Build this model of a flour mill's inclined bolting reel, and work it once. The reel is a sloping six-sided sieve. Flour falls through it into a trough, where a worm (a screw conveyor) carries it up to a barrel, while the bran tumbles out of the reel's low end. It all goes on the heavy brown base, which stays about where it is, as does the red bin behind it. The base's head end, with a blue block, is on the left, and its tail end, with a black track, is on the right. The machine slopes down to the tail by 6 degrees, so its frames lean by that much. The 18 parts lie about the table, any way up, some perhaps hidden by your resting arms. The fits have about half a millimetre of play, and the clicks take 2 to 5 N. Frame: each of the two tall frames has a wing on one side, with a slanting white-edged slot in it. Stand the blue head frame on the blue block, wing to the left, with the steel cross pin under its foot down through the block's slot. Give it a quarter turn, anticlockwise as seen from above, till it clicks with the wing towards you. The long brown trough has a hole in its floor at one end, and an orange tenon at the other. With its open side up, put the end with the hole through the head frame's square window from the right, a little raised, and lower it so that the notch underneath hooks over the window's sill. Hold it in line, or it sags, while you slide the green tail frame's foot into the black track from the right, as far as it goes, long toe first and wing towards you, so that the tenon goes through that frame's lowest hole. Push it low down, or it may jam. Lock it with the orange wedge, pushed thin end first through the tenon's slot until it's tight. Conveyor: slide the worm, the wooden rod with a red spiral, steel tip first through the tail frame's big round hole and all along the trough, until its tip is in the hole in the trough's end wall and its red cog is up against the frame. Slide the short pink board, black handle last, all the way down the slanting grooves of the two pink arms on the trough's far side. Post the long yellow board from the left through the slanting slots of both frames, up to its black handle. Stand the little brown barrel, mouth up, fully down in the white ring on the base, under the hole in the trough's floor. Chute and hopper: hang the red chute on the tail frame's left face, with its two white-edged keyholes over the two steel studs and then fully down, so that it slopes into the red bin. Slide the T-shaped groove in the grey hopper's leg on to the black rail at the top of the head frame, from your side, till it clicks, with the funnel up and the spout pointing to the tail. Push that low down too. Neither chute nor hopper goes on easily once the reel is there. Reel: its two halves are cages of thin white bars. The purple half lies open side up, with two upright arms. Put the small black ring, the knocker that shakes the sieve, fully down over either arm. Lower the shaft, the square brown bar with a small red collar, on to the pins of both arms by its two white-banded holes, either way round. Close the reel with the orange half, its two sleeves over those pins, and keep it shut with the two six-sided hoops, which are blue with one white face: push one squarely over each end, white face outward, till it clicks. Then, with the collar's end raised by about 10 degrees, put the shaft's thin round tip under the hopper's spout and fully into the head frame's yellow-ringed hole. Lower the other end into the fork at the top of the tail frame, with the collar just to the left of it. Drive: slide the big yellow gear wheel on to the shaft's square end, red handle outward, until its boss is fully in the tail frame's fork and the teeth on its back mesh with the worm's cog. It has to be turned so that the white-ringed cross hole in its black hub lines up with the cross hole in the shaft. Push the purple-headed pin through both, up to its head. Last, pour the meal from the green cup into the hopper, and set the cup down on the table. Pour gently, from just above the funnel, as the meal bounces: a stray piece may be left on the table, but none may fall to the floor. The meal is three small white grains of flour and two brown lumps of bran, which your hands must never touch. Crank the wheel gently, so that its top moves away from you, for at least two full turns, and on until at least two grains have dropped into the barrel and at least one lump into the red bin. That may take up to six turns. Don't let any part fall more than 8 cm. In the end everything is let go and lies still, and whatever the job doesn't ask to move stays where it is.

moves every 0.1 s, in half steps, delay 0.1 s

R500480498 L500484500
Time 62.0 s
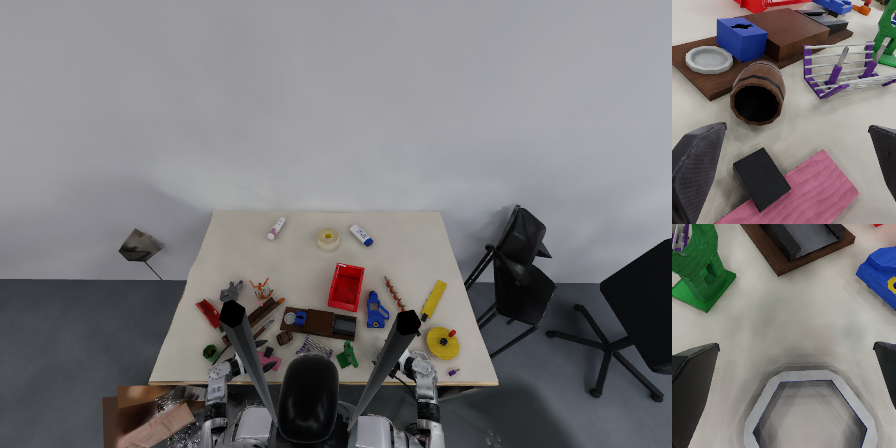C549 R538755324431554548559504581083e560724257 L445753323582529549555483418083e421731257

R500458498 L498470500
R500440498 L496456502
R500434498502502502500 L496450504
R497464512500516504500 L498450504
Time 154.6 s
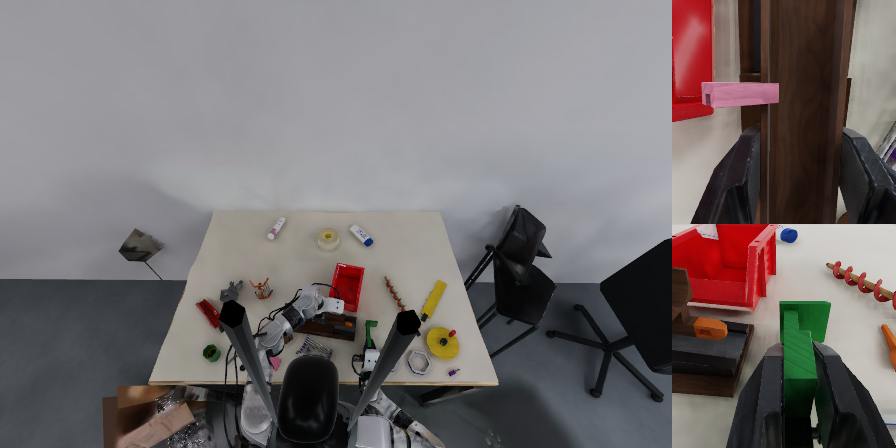C549 R529748332505518598600499495012e560724257 L491749350523597496487499401037e455698315

R502516500
R502514500
R502510500
R502506500
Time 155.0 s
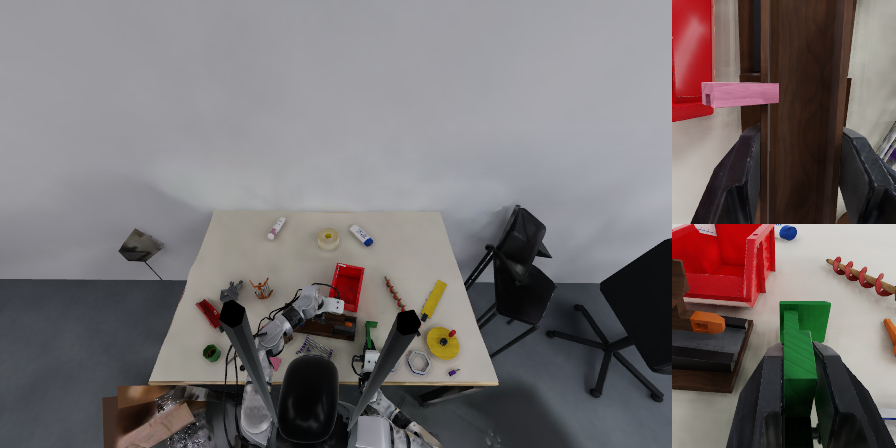C549 R530749332505518598600500495012e559725257 L491749350523597496487499401037e455698315

hold
hold
hold
hold
R500502500498500500514
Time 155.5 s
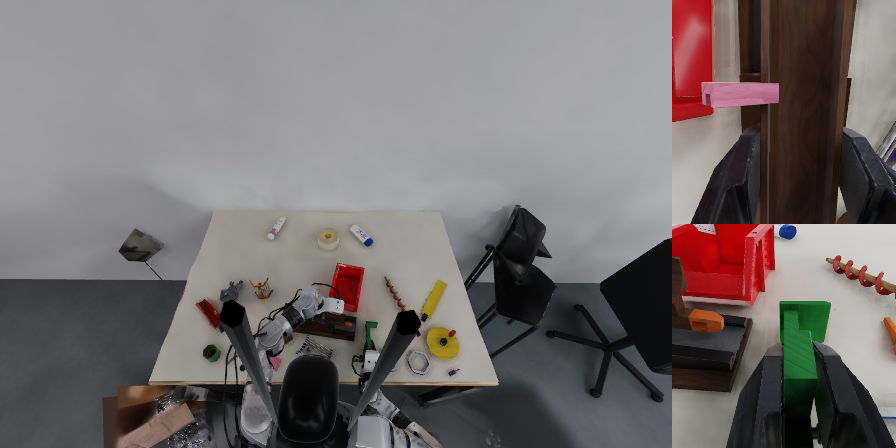C549 R530750332505518598600499495012e559725257 L491749350523597496487499401037e455698315

R500500500498500500510
R500500500500500500508
hold
hold
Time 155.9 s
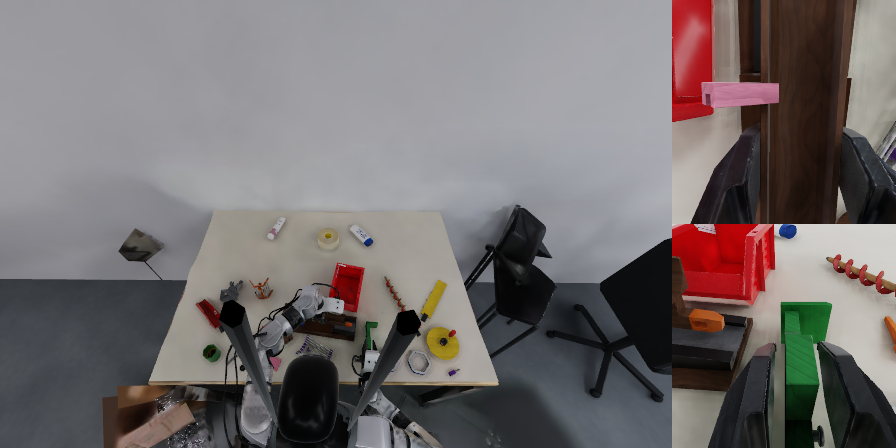C549 R530750332505518598600499495021e559725256 L491749350523597496487499401037e455698315

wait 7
R499496478
R496492458
R493486442
R491480442
R492468466506490496500
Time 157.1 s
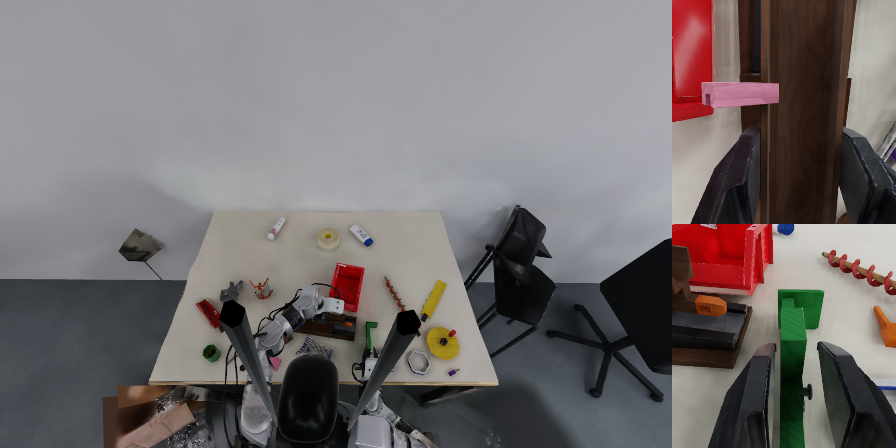C549 R530749323506519598600499494021e561722252 L491749350523597496487499401037e455698315

R492454494509482490500
R487442517515474481515
R483438527517470479515
R477438529517468477509
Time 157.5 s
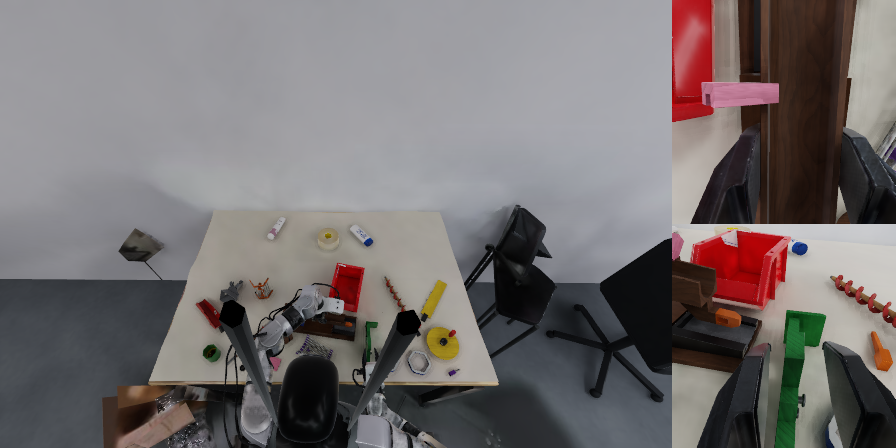C549 R528740324494511599599488508035e564715253 L491749350523597496487499401037e455698315

R473442525515468477500
R469446520515468477500
R465450516515468475500
R461454512515466475500
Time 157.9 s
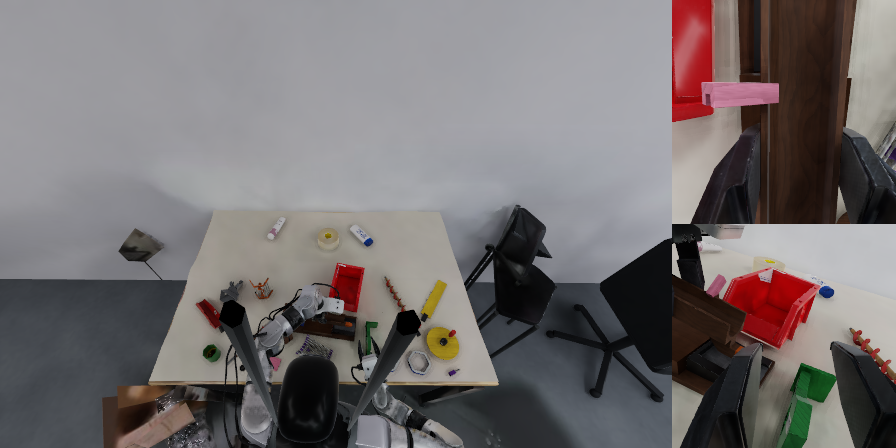C549 R523731328474504597593472526036e567708258 L491749350523597496487499401037e455698315

R458458510513466473500
R458464504513466473500
R458468502513468473500e503480514
R460476498515468473500e503486512
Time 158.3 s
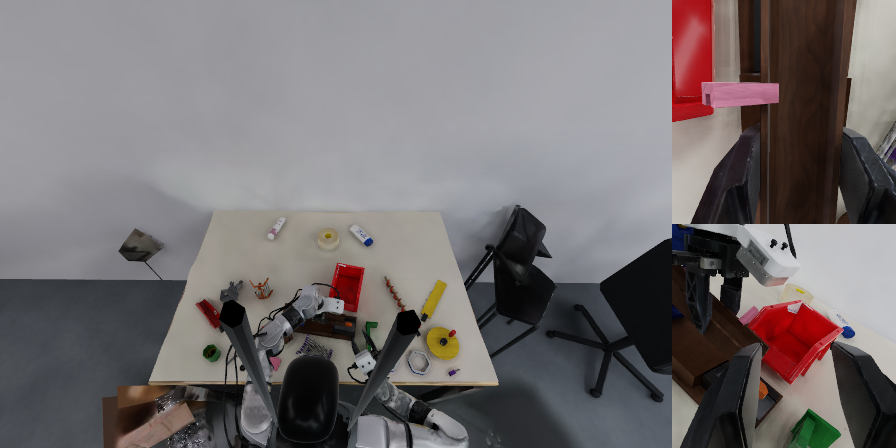C549 R515724329455503589580456542036e569703262 L491749350523597496487499401037e455698315

R460478496515468471500
R460484494514468469500
R462492494512468469500
R462498492512468469500
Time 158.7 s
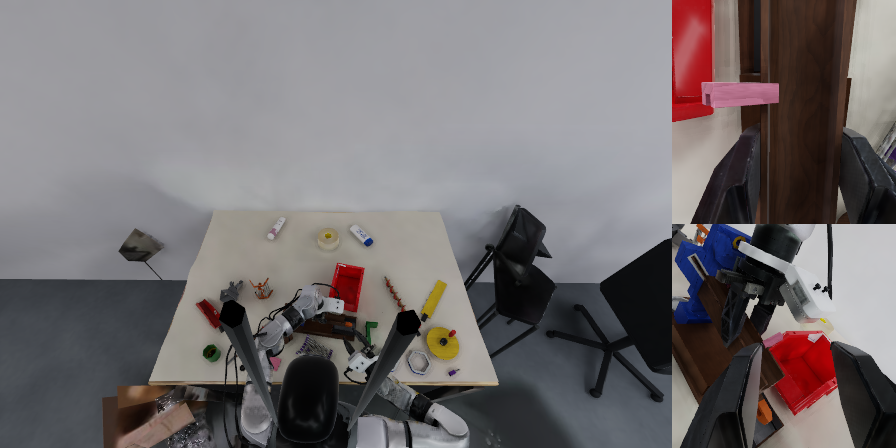C549 R508721328438505579561440552036e569701265 L491749350523597496487499401037e455698315

R466506492510470469500
R472516493510472467500
R474520495510472467500
R478520497510472465500
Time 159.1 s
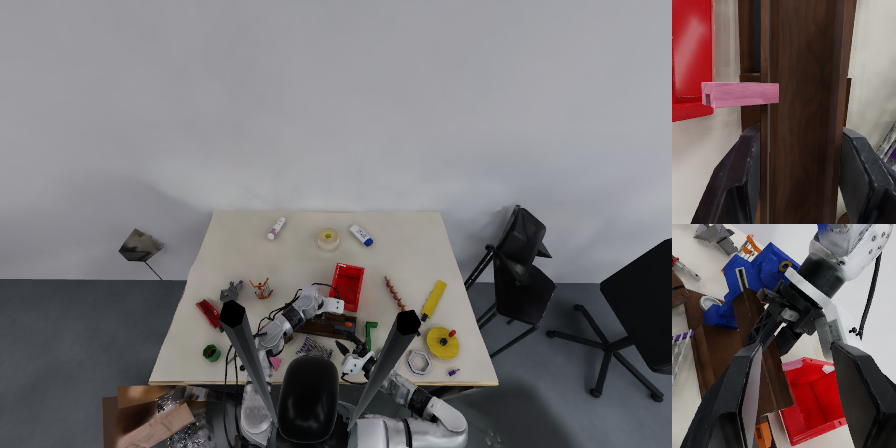C549 R501722326425512566538427557036e569701268 L491749350523597496487499401037e455698315

R482518499510474465500
R488516503512474465500
R490514507512476465500
R496512508512476465500
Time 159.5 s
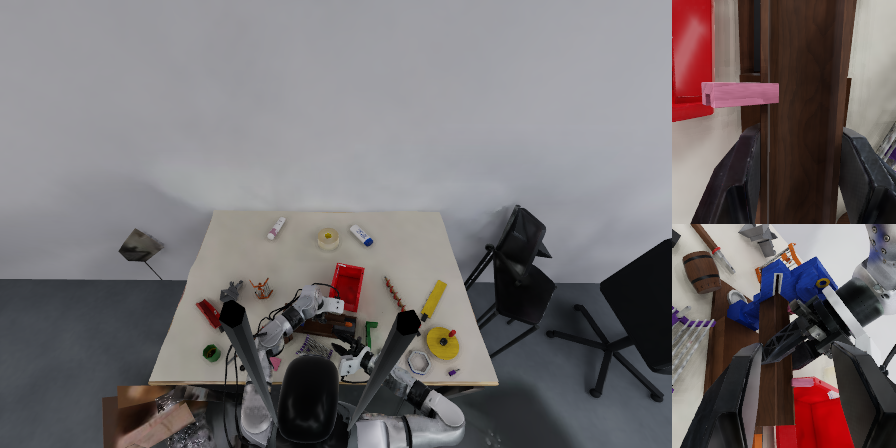C549 R498725325419524553512418555036e568701271 L491749350523597496487499401037e455698315

R501508510512478465500
R507504514512478463500
R511500515514478463500
R519494519514480463500
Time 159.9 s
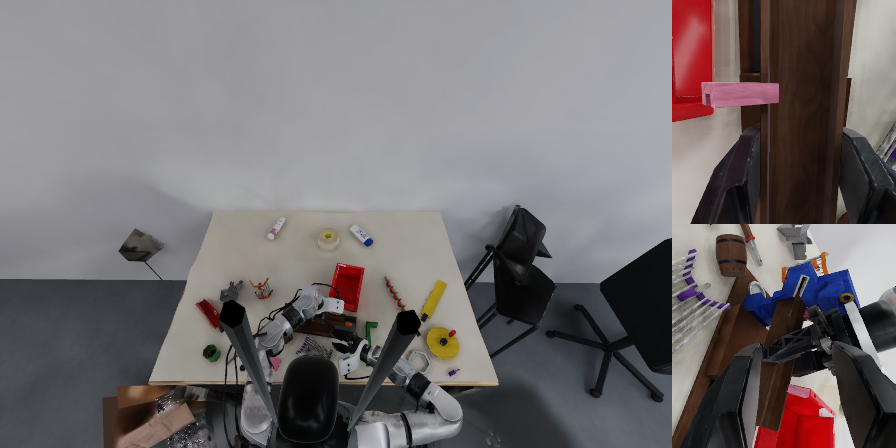C549 R497726326418539543484414548036e567700275 L491749350523597496487499401037e455698315

R523490521516482465500
R529482525516484465500
R535476526518484463500
R541470528518486463500
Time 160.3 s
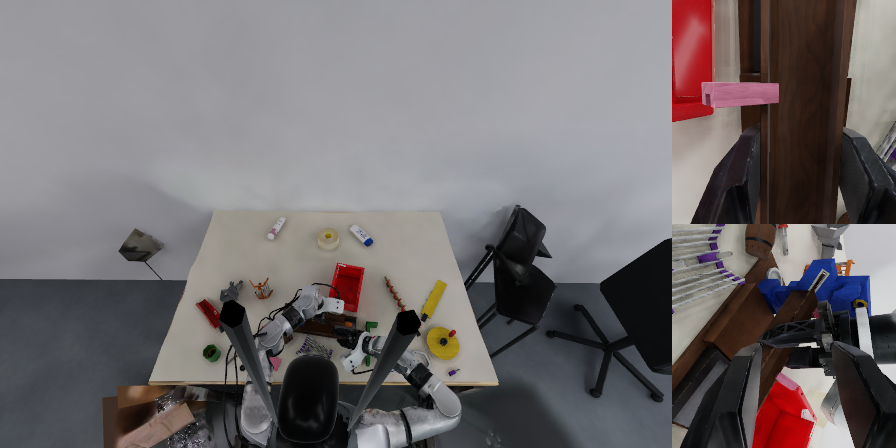C549 R501725329423553536459416537036e567698278 L491749350523597496487499401037e455698315

R545466528520486463500
R547474528518490461500
R547482528516490461500
R550496530514492461500
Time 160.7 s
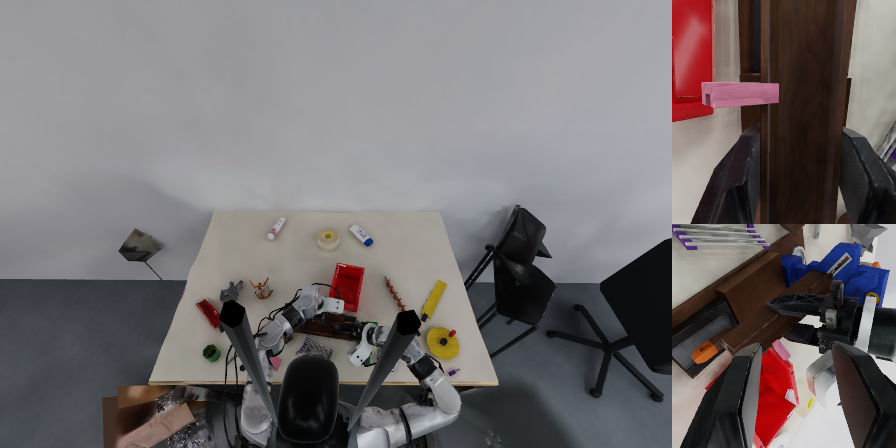C549 R508722332435568535437427524036e566695281 L491749350523597496487499401037e455698315

R550506530512494459500
R550520530508496458500
R548526530508496458500
R545532528504496462500
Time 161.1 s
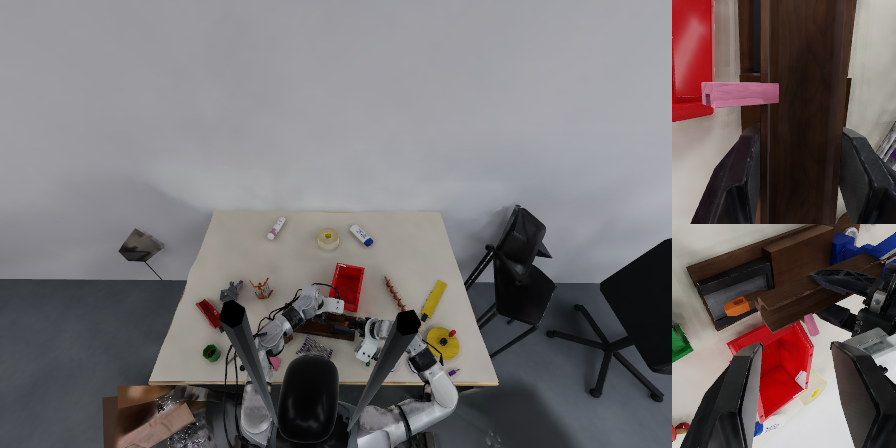C549 R516726335452581535418445516036e564694284 L491749350523597496487499401037e455698315

R539530526504498466500
R531524522503500472500
R519510517503502484500
R515506515503502490500
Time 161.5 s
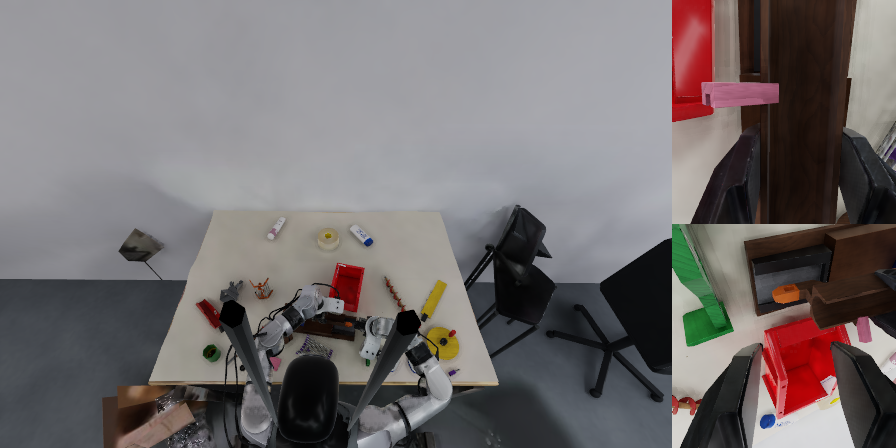C549 R521733338468588534409462514036e563696287 L491749350523597496487499401037e455698315

R513504515503500490500
R511504515503500490500
R509502516502500492500
R509500514502502492500
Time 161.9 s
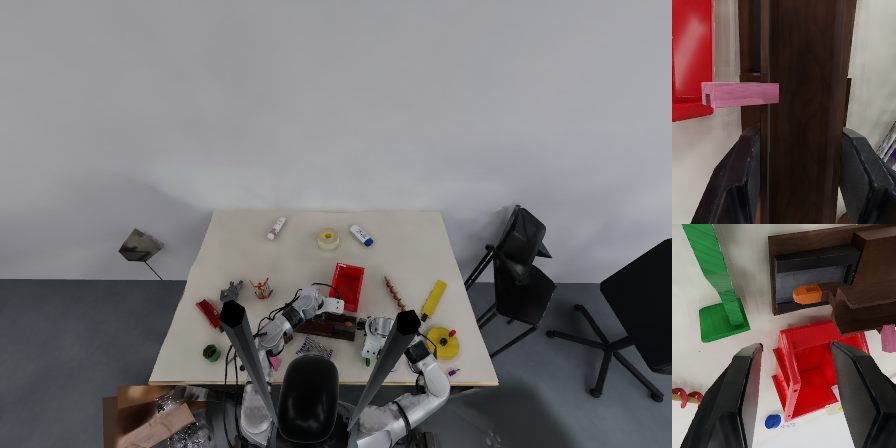C549 R523736339474591533406469512036e562696289 L491749350523597496487499401037e455698315

R509500514504502492500
R509500514504502492500
R505496514504500496500
R501492512
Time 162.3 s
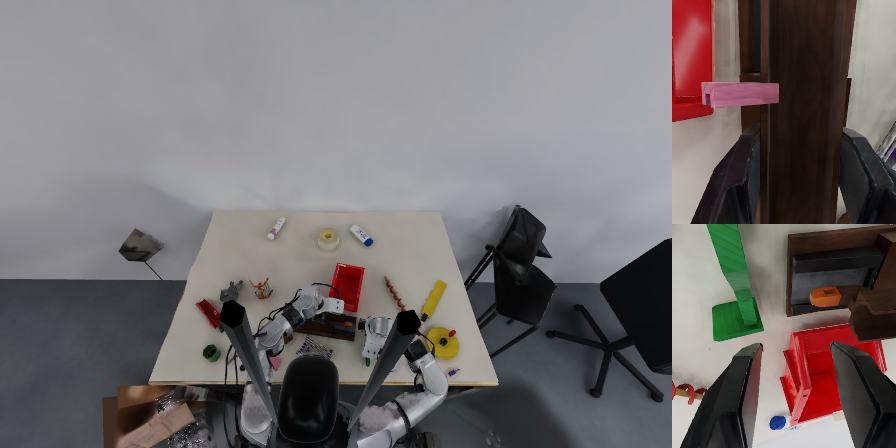C549 R525738339480592533404475512036e561697290 L491749350523597496487499401037e455698315

R501488510
R499486510504502504500
R497486510504504504500
R496488508
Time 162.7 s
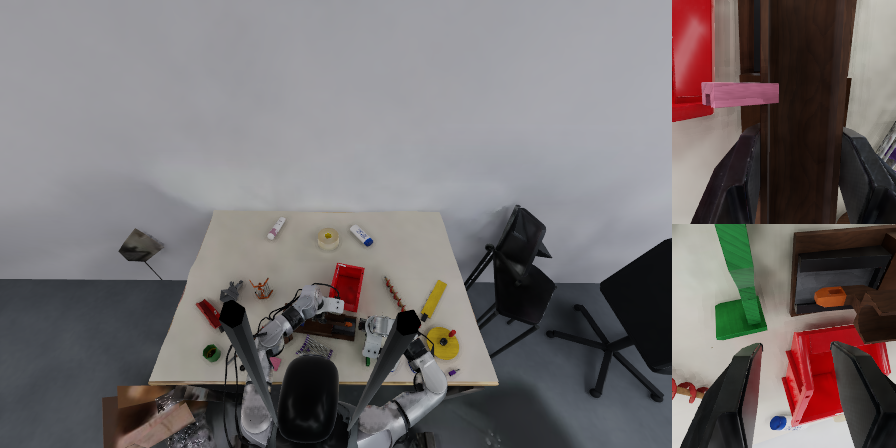C549 R525738340480592533404475511036e561697290 L491749350523597496487499401037e455698315

R496490506
R498492502
R500496500
hold
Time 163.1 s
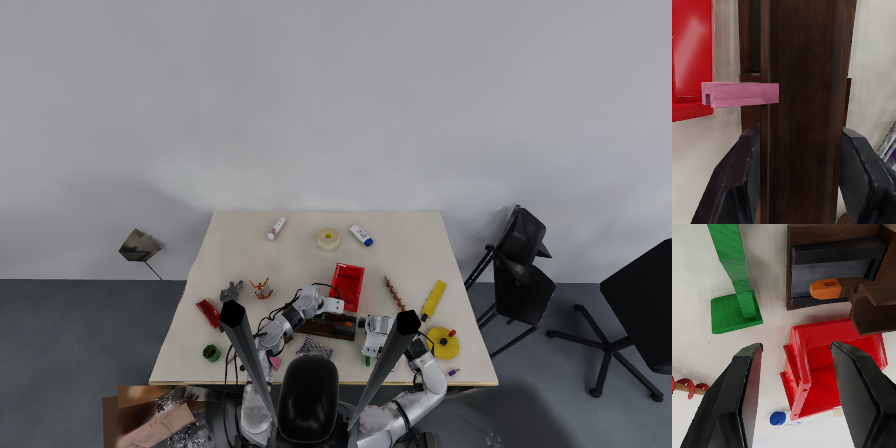C549 R525737341479592534404474512036e561697290 L491749350523597496487499401037e455698315

hold
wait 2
R510518505499496488500
R516530507499494478500
R522540509498494470500
